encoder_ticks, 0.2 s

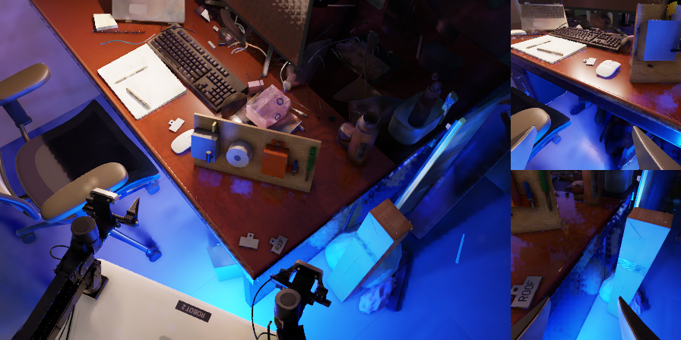R joints 30 22 5 -5 31 12, 244 -265 82, 94 -5 -35, -6 -100 -3, 64. L joints 2 2 1 -9 -1 -2, 242 309 105, 98 4 -21, 5 -100 3, 88. Camera -153 -269 1244, 47 19 -86, 37 -93 0
2391,2299,2102,1996,2403,2190,64,2071,2069,2056,1945,2035,2026,88

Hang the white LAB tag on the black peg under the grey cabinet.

2558,2560,2206,1992,2634,2459,63,2071,2069,2056,1945,2035,2026,88
